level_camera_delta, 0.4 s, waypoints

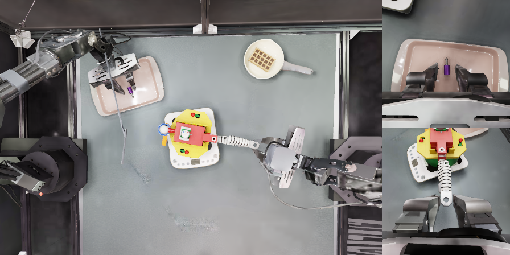R 139 654 -68, -69 70 19, 23 -4 97, 19. L -240 744 102, 18 88 -45, -93 1 -37, 29. Camera 773, -6 100 -3, 100 6 0

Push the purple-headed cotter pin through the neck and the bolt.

R494500499499501500481 L500500500500500500499
